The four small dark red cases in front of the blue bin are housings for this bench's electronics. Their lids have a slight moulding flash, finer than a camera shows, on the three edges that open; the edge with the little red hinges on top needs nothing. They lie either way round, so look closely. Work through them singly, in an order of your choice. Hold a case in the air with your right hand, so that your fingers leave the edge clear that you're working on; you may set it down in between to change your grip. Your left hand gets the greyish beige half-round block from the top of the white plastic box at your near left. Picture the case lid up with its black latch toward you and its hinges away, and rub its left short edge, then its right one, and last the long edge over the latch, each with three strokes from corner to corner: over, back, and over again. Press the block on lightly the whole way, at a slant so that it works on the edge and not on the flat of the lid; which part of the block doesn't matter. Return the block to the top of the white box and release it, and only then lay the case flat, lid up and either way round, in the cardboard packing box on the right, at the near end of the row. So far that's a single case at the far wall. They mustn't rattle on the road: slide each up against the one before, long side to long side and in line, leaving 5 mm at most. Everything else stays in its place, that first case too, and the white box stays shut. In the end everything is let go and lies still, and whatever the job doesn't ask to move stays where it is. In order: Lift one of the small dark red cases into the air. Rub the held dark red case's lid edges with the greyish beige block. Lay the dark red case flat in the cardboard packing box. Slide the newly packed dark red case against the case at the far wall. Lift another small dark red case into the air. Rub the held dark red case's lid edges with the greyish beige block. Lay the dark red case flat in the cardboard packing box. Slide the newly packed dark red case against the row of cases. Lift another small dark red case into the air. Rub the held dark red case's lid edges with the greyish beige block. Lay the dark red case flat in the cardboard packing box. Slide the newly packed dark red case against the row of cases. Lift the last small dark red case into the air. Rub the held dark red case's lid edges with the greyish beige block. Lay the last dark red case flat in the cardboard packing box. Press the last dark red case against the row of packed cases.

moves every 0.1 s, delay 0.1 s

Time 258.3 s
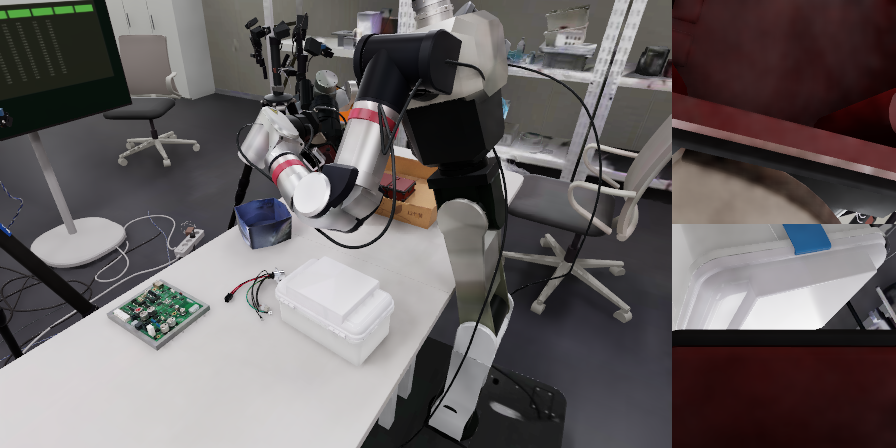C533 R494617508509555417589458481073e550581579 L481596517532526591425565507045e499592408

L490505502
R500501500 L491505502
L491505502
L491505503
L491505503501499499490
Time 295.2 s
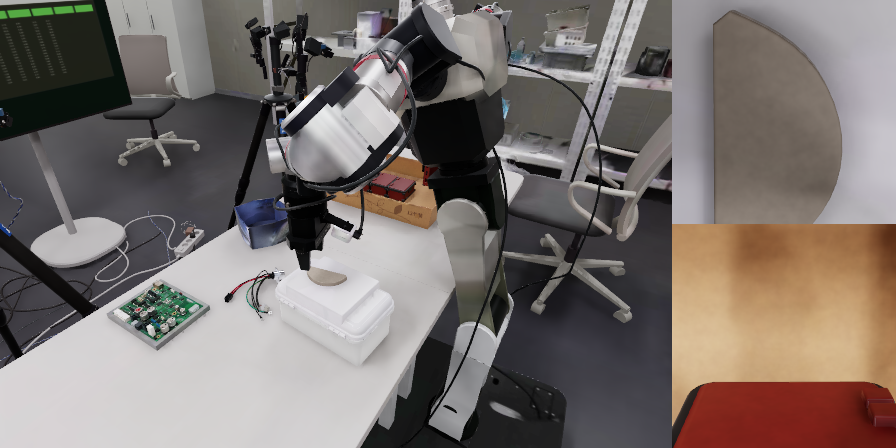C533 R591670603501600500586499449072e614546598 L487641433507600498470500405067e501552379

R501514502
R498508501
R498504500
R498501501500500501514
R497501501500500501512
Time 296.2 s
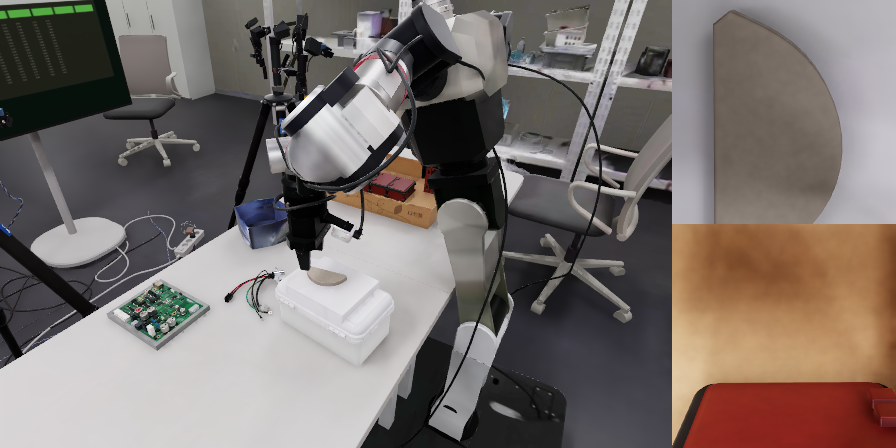C533 R592676604500600500586500449082e614551597 L487641433507600498470500405067e501552379

hold
R501494501
R502489503
R504480506
R506473506
R505477506
R504484503
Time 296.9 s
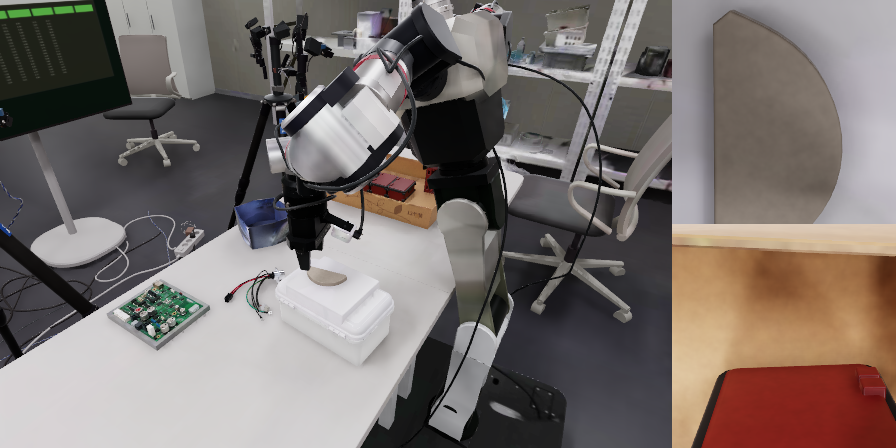C533 R593667606500600500586500449082e614544599 L487641433507600498470500405067e501552379

R502492501500500499460
R502497500500500499460
R501500499500500500460
R501500499500500500460
R500499498502500499460
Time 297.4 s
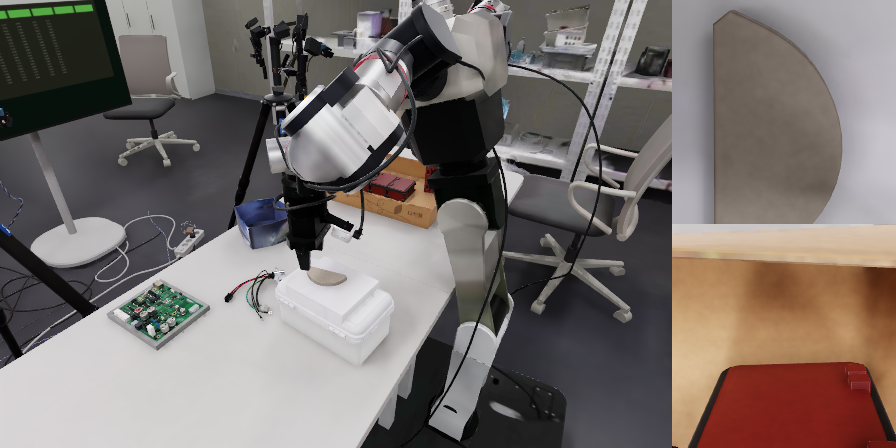C533 R594664607500600500586500449073e613540599 L487641433507600498470500405067e501552379

R499498496504500497490
R495496491510500493490
R491494486515500491490
R486496481518499490490
R487498481519499489490
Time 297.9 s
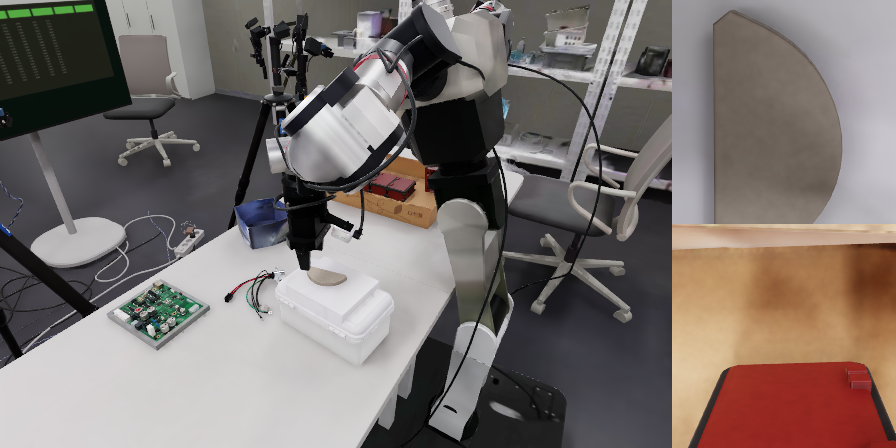C533 R592662603512598518585499448073e614544598 L487641433507600498470500405067e501552379

R485500480518499489490
R485502481518499490490
R489503485513500493490
R493502490507500496490
R497501498504500498490
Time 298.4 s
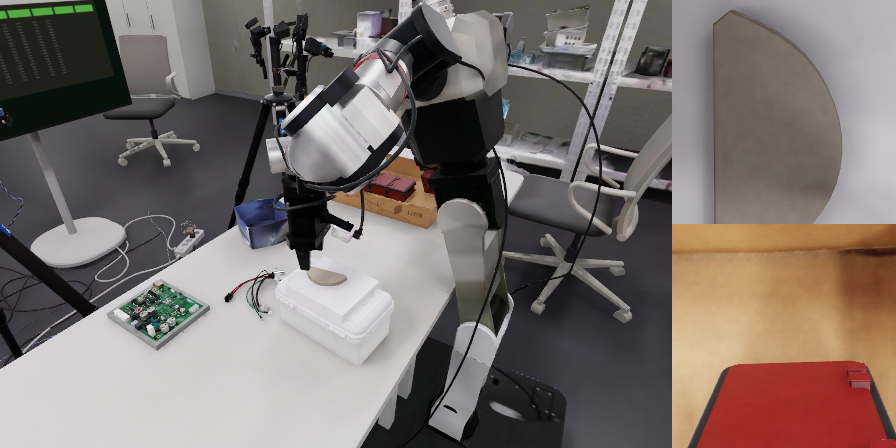C533 R587662595528584546586500448073e611567594 L487641433507600498470500405067e501552379

hold
hold
hold
R498500499501500500507
R496501496
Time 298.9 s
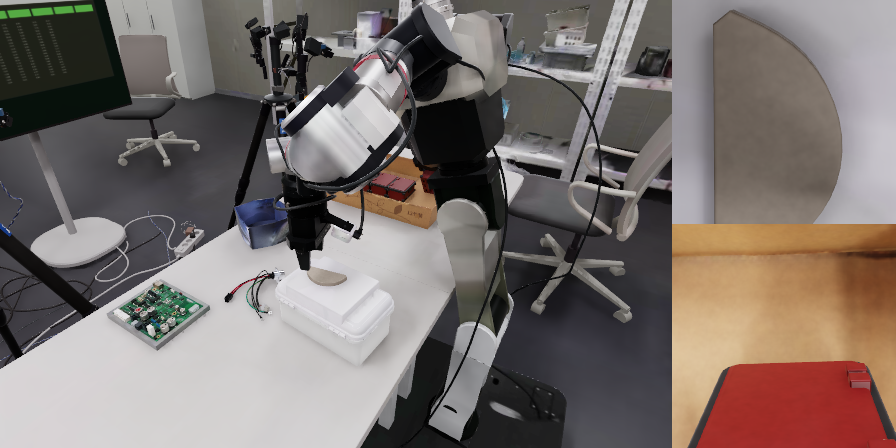C533 R586663594529583548586500448073e610570592 L487641433507600498470500405067e501552379

R492505489
R490507484
R486512478498499502500
R486514478497500502500
R487516480496500502500
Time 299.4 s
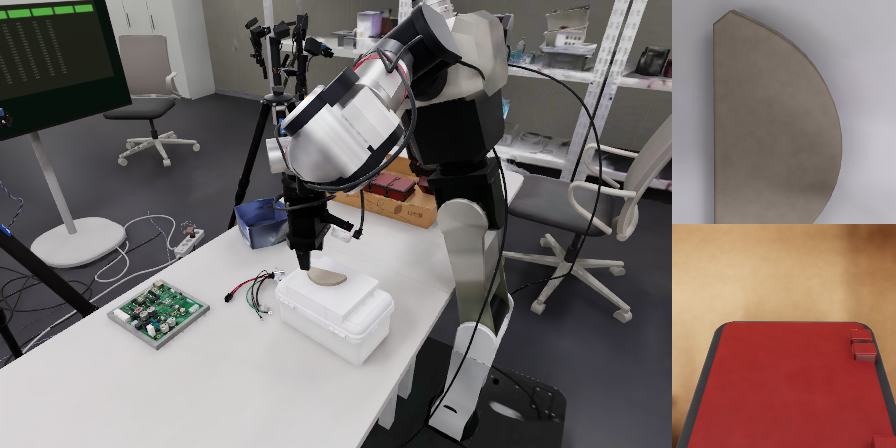C533 R582666586528584547586500449073e607577589 L487641433507600498470500405067e501552379

R487517481496500503500
R488519484495500504500
R489520486494500504500
R493518490495500503500
R495515492495500503500
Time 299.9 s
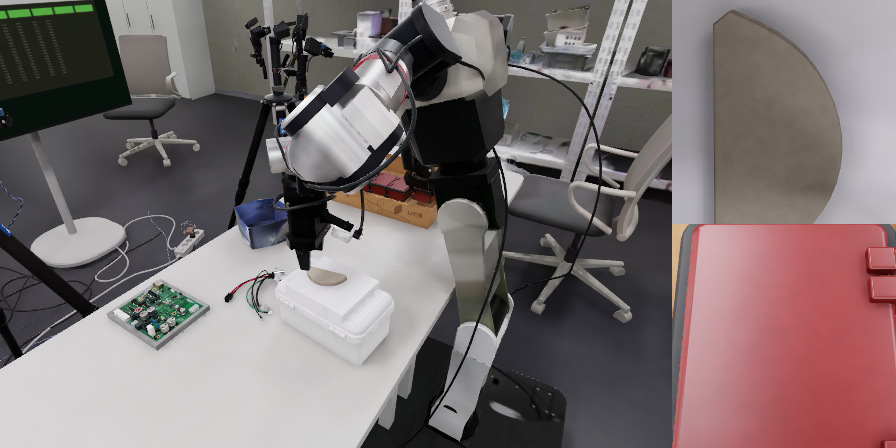C533 R576675578524588540586500448073e605583585 L487641433507600498470500405067e501552379

R498510495496500502500
R500506497
R501503498499500500515
R501501498499500500515
R501501499499500500510
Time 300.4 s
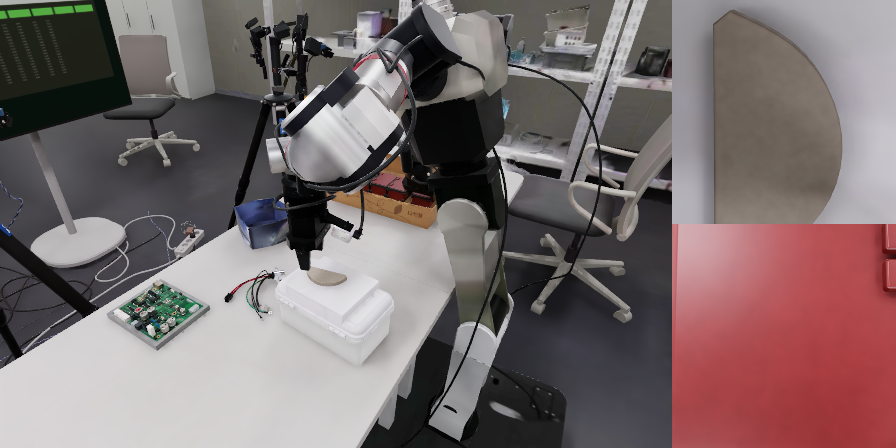C533 R575679576521591536586500448082e605584585 L487641433507600498470500405067e501552379

hold
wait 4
R500500500
R501497502499499503500
R503495504498499506500
R507494509495499511500
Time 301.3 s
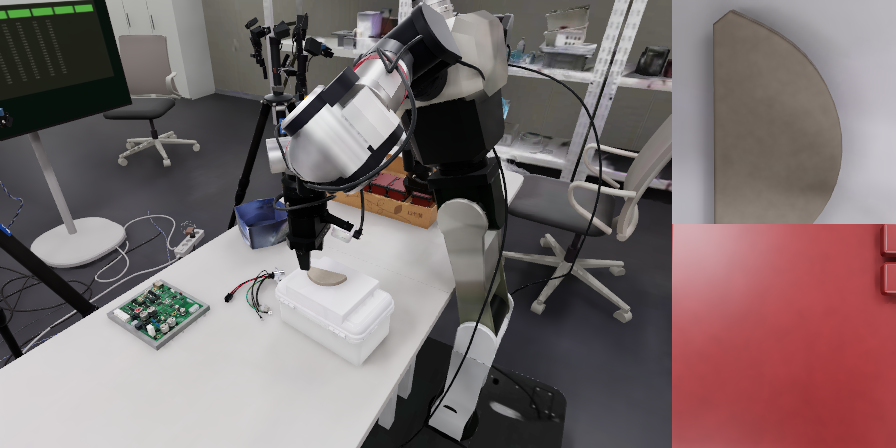C533 R576679577519592534586502449087e607581586 L487641433507600498470500405067e501552379

R509494512493498516500
R513494516492497519500
R514495515490497520500
R514496514492498516500
R512497512494498512500
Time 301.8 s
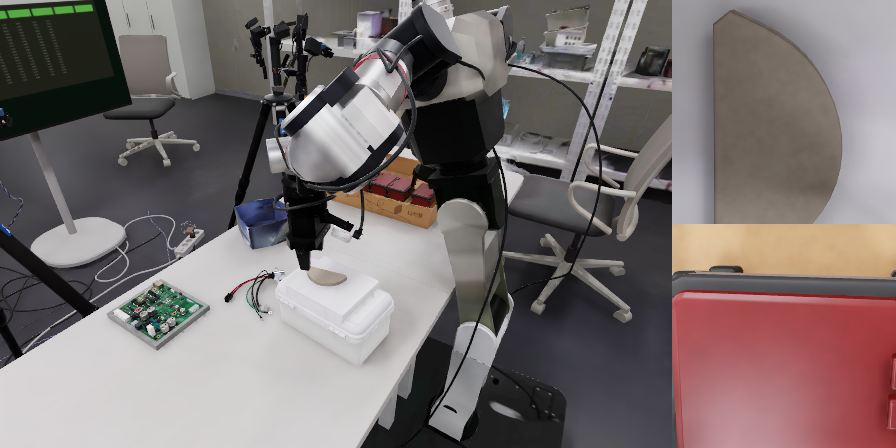C533 R580676583486597519584522451087e619563591 L487641433507600498470500405067e501552379

R505498507497499507500
R502499506499500503500
R494500504
R492500507
R488500507
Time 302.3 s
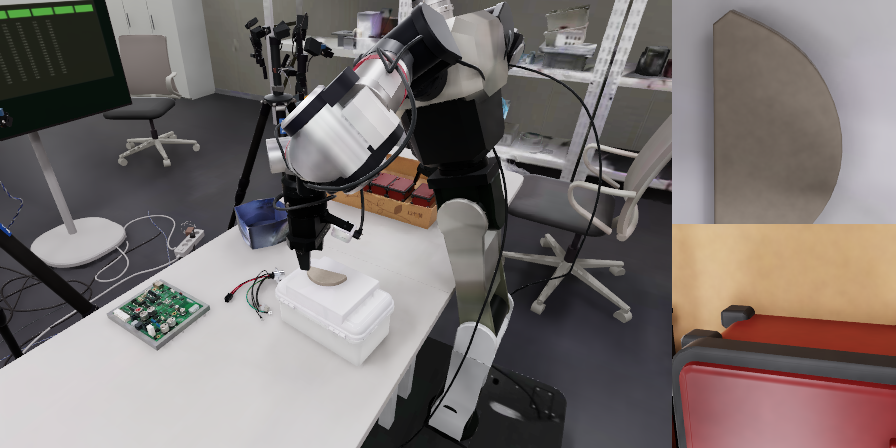C533 R581676587477596515582527450087e622558591 L487641433507600498470500405067e501552379

R488500507
R490500505
R492499504
R494500504
R494500504
